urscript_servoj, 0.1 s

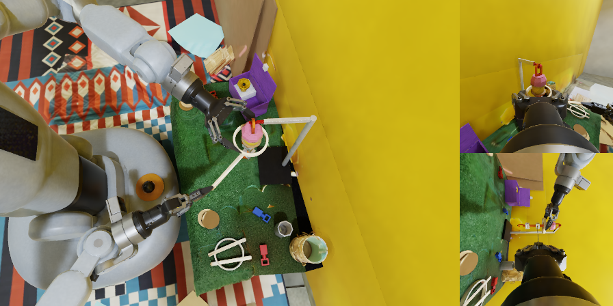R joints -80 39 -20 122 -57 -39 25, 400 -99 203, 96 29 2, -2 -1 100, 1. L joints 35 -39 20 -117 -56 22 -6, 523 -3 248, 66 -69 -31, -72 -69 0, 88. Camera 422 -247 848, 7 34 -94, 98 -19 0
servoj([-1.3880, 0.6770, -0.3432, 2.1355, -0.9971, -0.6894, 0.4298]) # right
rq_move(252) # right
servoj([0.6187, -0.6824, 0.3430, -2.0488, -0.9818, 0.3823, -0.1018]) # left
rq_move(35) # left

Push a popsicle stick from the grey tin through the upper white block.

servoj([-1.4180, 0.7188, -0.3005, 2.1180, -1.0526, -0.6506, 0.4008]) # right
rq_move(255) # right
rq_move(61) # left
